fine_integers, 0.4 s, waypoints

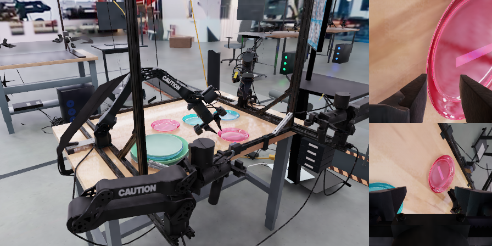R -152 -304 161, -47 47 -74, -54 52 67, 80. L -223 -47 41, -25 -56 -79, -32 -73 61, 24. Camera -1100 775 611, 75 -53 -41, -57 -82 0
-15221,-30392,16087,10515,-24921,-9579,7980,-22256,-4657,4115,24409,-5161,-1755,2372

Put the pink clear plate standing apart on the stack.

-15218,-30385,16077,10524,-24924,-9587,7980,-22134,-4542,1432,24479,-5151,-1715,2216
